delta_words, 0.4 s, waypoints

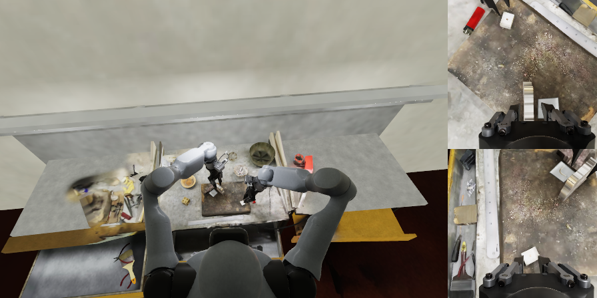R 95 1186 561, -35 94 0, 0 0 100, 23. L -60 1171 651, 14 98 -15, -71 -1 -71, 34. Camera 1258, -2 78 63, 100 2 0

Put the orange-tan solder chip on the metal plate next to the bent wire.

R away 2 ccw 1 close 8 L left 81 up 44 away 6 tipright 1 open 1
